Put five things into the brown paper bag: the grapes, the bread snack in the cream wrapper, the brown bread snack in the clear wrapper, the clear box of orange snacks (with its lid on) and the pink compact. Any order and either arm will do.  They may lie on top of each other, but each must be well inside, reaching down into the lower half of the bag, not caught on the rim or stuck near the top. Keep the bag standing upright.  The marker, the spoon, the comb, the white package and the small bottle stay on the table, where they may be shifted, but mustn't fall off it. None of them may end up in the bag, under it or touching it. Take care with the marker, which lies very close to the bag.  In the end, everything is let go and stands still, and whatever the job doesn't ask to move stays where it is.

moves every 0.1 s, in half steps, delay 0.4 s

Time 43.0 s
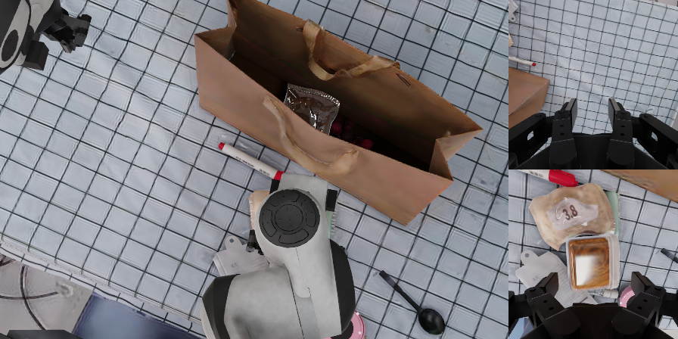C579 R516816275508600495598491480085e521674192 L434755339499600500402499521038e403672225

R504496498
R500494500
R500494500
R497494499
R497494499
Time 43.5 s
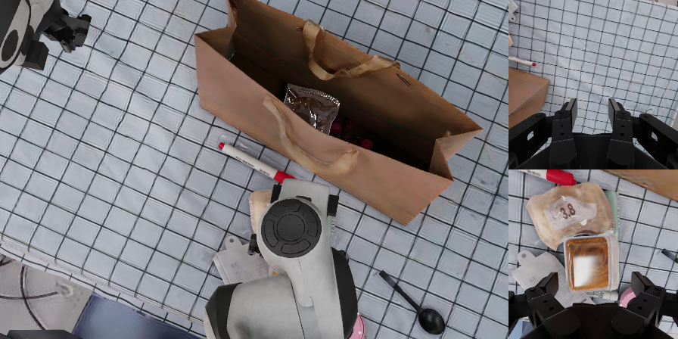C579 R517817274508600498598491480085e521674192 L434755339499600500402499521038e403672225

R499496498
hold
hold
hold
hold
hold
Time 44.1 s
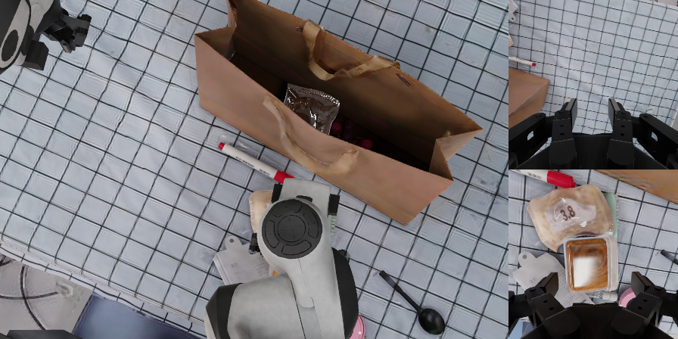C579 R517817274508600498598492480085e521674192 L434755339499600500402499521038e403672225

hold
R500506500
R498512501
R498518501
R499524503
R498528505
R497530508
R496534510
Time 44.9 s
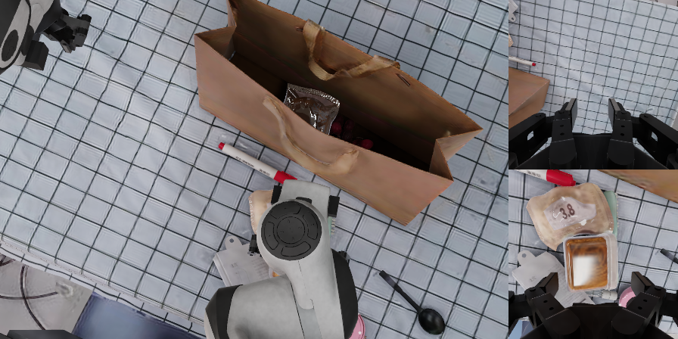C579 R517817274509600498598491480085e521674192 L434755339499600500402499521038e403672225

R496534510
R496536510
R496534510
R496534510
R496534510
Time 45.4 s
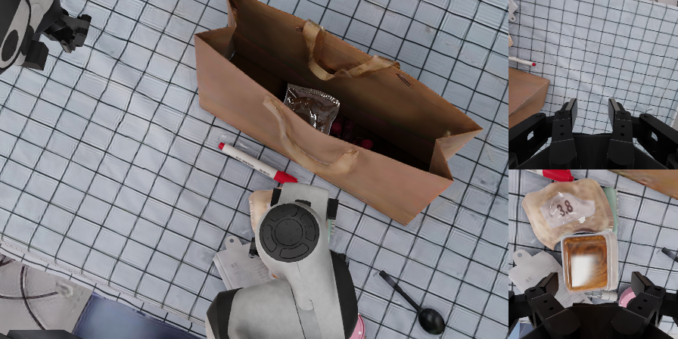C579 R517819273509600498598490480085e521674194 L434755339499600500402499521038e403672225

R497536512
R497534512
R497530512
R497524512
R495518513
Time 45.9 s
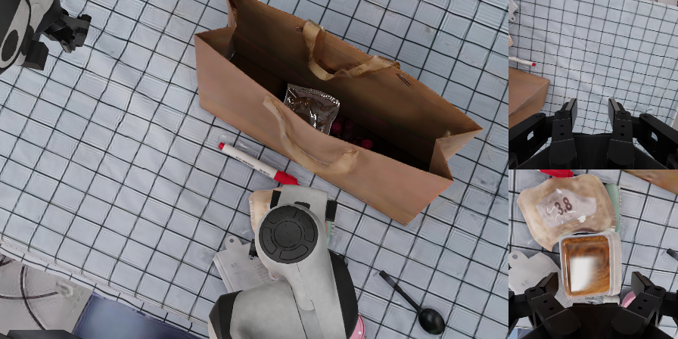C579 R517823273509600498598490480085e522675197 L434755339499600500402499521038e403672225

R495514513
R495514515
R497512512
R498510512
R499506509
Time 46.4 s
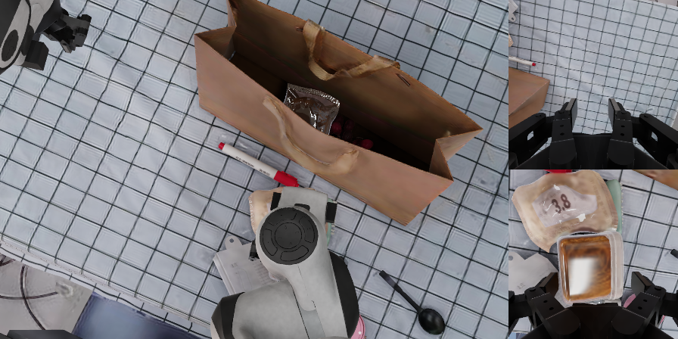C579 R517825273509600498598490480085e522676199 L434755339499600500402499521038e403672225

R501502506
hold
hold
hold
hold
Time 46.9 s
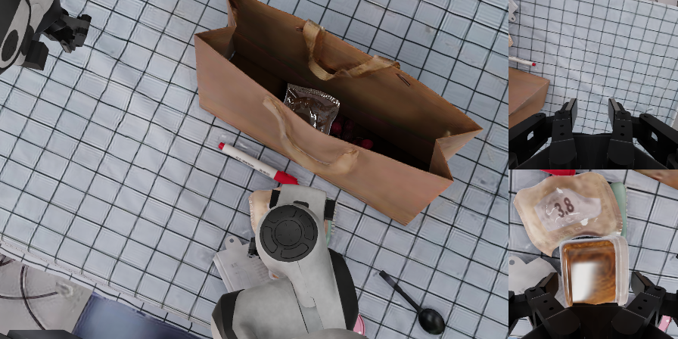C579 R516827274508600498598491480085e522677202 L434755339499600500402499521038e403672225

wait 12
R499498498500500500460
R500498496500500500460
R500500496500500500460
R500500496500500500460
R500502496500500500460
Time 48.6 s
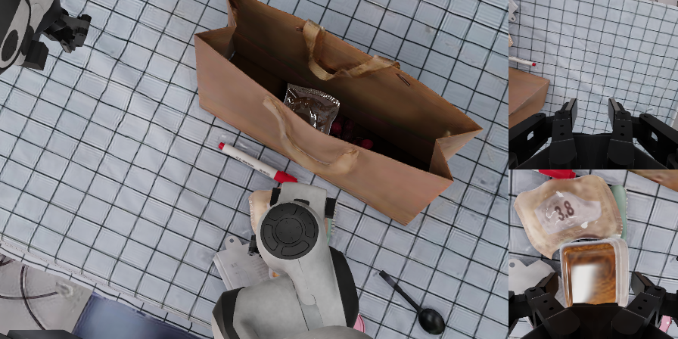C579 R516827275508600498598491480083e522677202 L434755339499600500402499521038e403672225

R499500498500500500460
hold
hold
hold
hold
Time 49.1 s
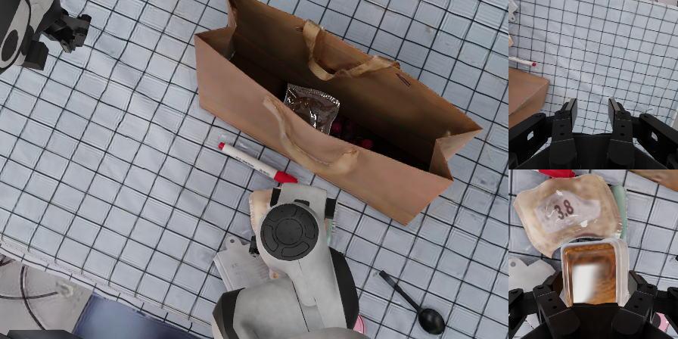C579 R516827274508600498598491480074e522677201 L434755339499600500402499521038e403672225

R501472493
R502444488
R501414487
R498392486
R488366498501504502490
R481350510502508504490
R471338523501512506490
R463334535501512508490
R457334542501512508490
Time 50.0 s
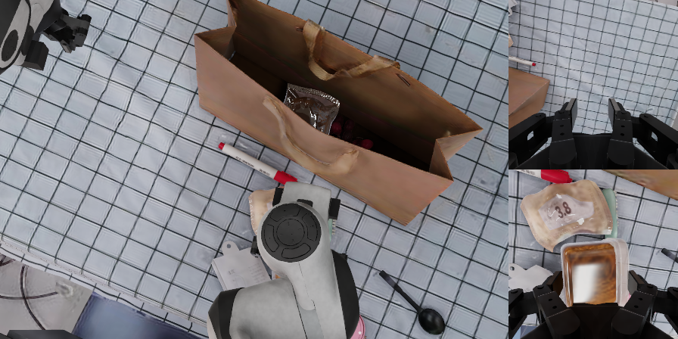C579 R517815273510600498597490478074e521674189 L434755339499600500402499521038e403672225

R453336544499514509490
R452340545499516509490
R449342548500516511490
R450344552498516512490
R449346554498516512490
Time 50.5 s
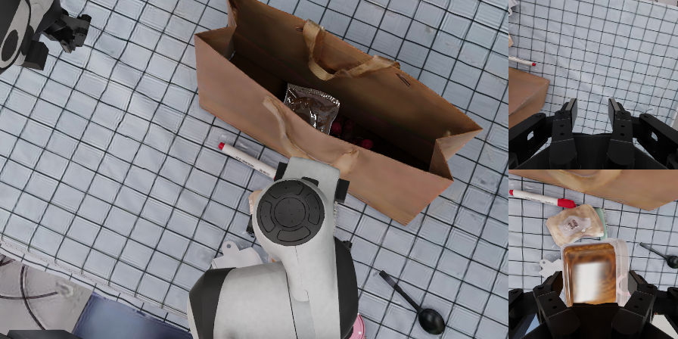C579 R515789278509600500595491470074e519672172 L434755339499600500402499521038e403672225

R461360577498516512490
R468372598498518512490
R482416612497514512490
R495456622494510511490
R505486624491508510490
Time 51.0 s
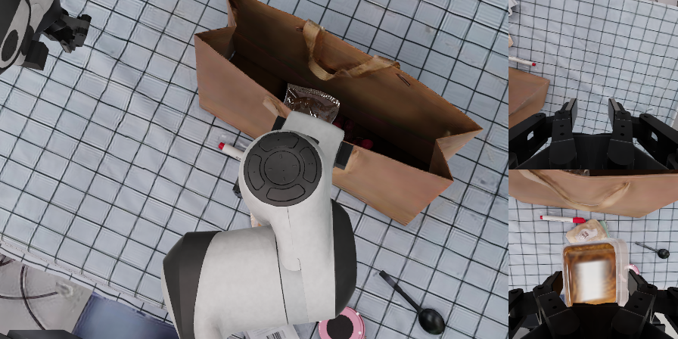C579 R511760285507600502591494459074e519672168 L434755339499600500402499521038e403672225

R503502599491504508490
R507508599491504508490
R512508599493504505490
R516504604495504504490
R514504590495502504490
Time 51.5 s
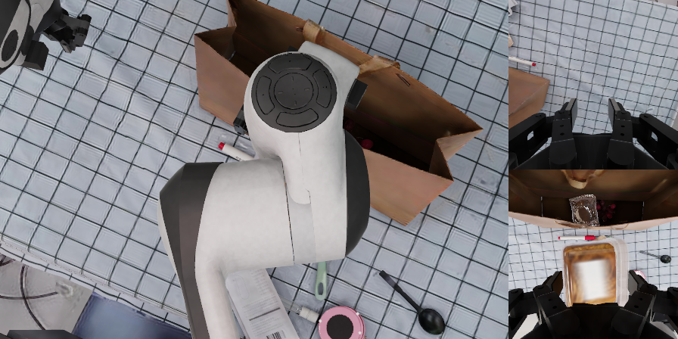C579 R511745301504600505588498452074e520672178 L434755339499600500402499521038e403672225

R513506581493502505490
R512508573495500504490
R511508567494500502490
R510506559
R507506551494498502490
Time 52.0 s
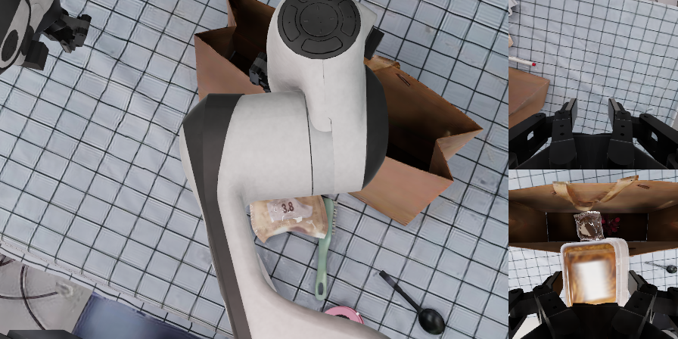C579 R515747315503600504586500449074e522674193 L434755339499600500402499521038e403672225

R504506546494498502490
R502504540
R501504539
R500504537
R502506536
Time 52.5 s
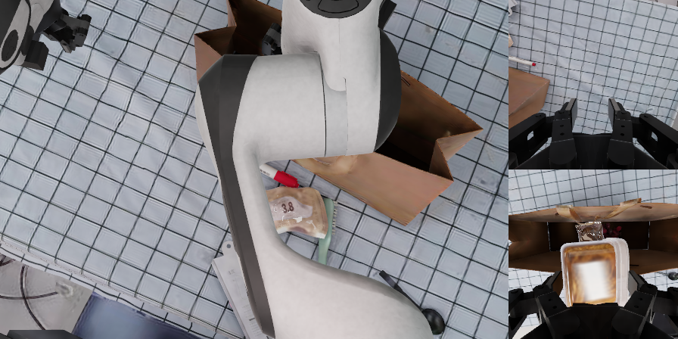C579 R518748323502600503585500448074e523677201 L434755339499600500402499521038e403672225

R501506532
R498506527
R496504521
R494504518
R494502516
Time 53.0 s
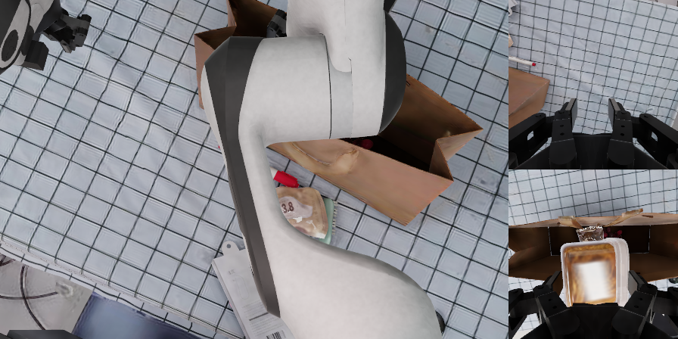C579 R520749327502600503585499447074e524678205 L434755339499600500402499521038e403672225

R494502516
R495500513
R495500509
R495498504
hold
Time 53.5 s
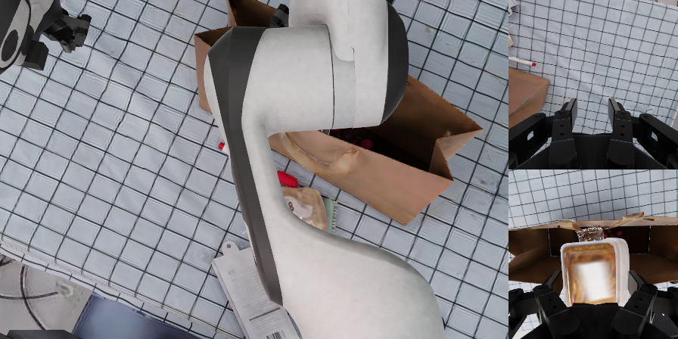C579 R520749329502600501585499447074e524680208 L434755339499600500402499521038e403672225

R498498496
R500498496
R500500496
R500500496
R498500494
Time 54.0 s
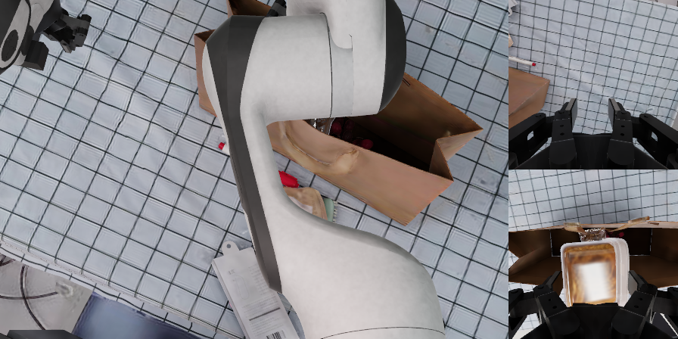C579 R520749331502600501586499449074e524681210 L434755339499600500402499521038e403672225

R498500494
R498500494
R498500494
R498500494
R500500496
R500500496
R500500496
R500500496
R500500496
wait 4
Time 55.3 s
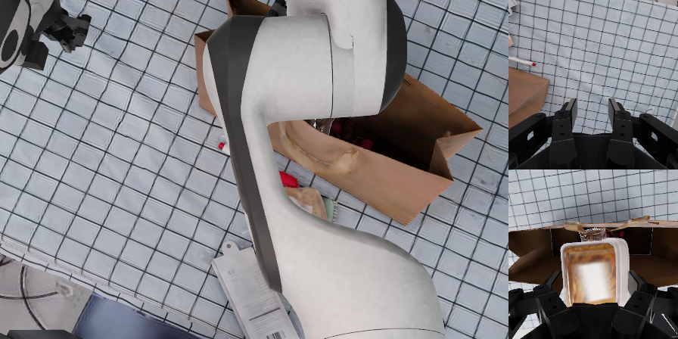C579 R519749330501600501586499449074e524681210 L434755339499600500402499521038e403672225

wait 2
R502524504
R502548504
R502570506
R504584509
R502594510
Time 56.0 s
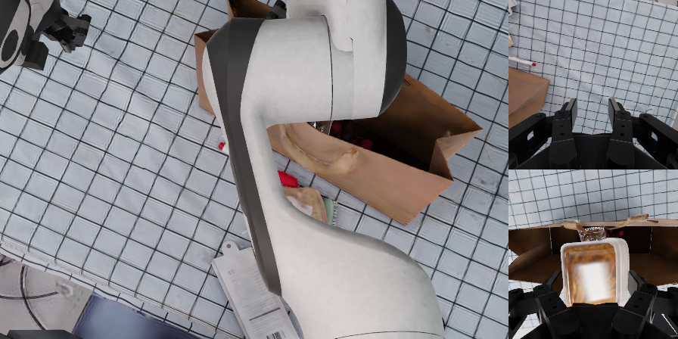C579 R519750330501600500586499449074e524680209 L434755339499600500402499521038e403672225

R503600512
R502582514
R502584514
R503586516
R503574516
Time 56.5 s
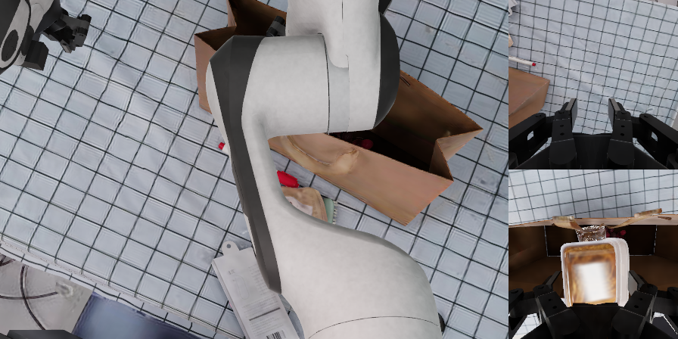C579 R520762329501600500586499449074e524681210 L434755339499600500402499521038e403672225

R503582516
R503590516
R503578516
R503582516
R503580518
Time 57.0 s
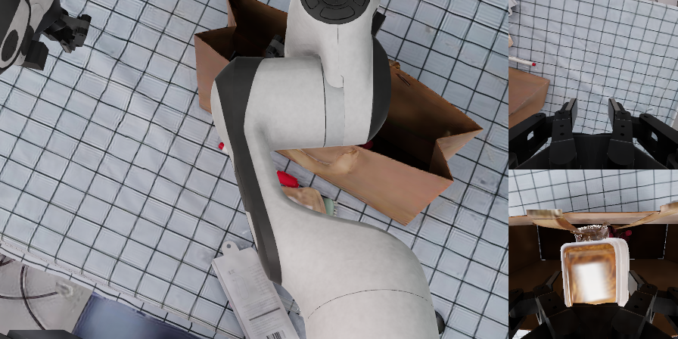C579 R519776328500600499586499449074e524682213 L434755339499600500402499521038e403672225

R503576516
R503558516
R503552516
R503544516
R503542516
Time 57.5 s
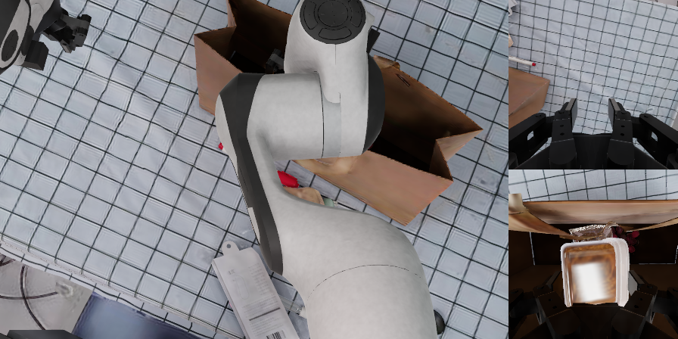C579 R519790328499600500586500449074e525684216 L434755339499600500402499521038e403672225

R503540516
R503536516
R503534518
R503532518
R503532518
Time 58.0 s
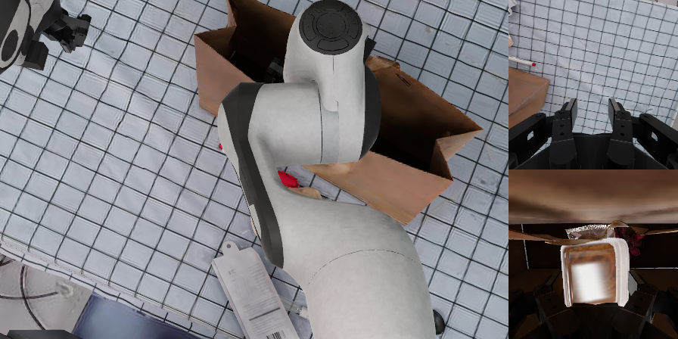C579 R519798328499600500586500449074e525686219 L434755339499600500402499521038e403672225

R503530518
R503524518
R501518517505502496490
R501514517505502496490
R501512517
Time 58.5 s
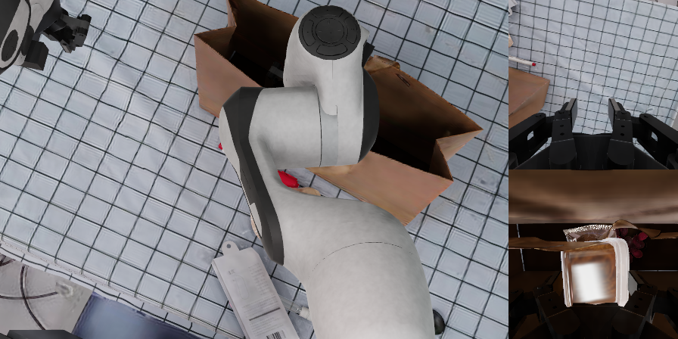C579 R520802328499600499586500449074e526688221 L434755339499600500402499521038e403672225

R503510516
R503510516
R500510515
R498508512
R497504508
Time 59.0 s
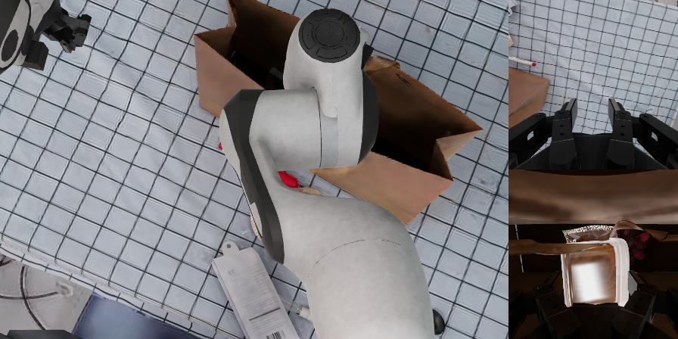C579 R520804329500600500586500449074e526688222 L434755339499600500402499521038e403672225

R495500509
R494498507
R496496506
R500498504
hold
